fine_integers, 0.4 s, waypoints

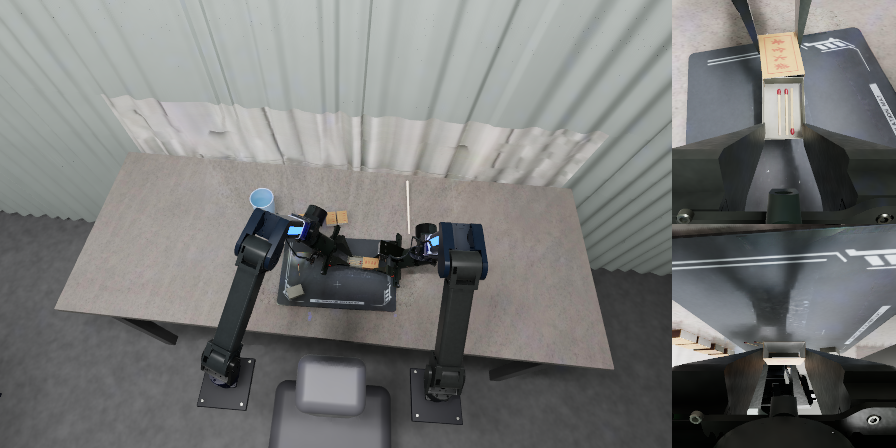R 361 -118 65, 6 77 -63, -100 7 0, 36. L 373 -28 55, -15 -75 -65, -98 20 -1, 32. Camera -100 -21 1161, 48 3 -88, 6 -100 0
36073,-11813,6548,-16190,17423,7709,3632,37323,-2792,5470,14992,-18547,7036,3153

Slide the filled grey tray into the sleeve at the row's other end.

36056,-11611,6627,-16150,17346,7828,2560,36940,-3522,6034,16638,-19019,6363,2118
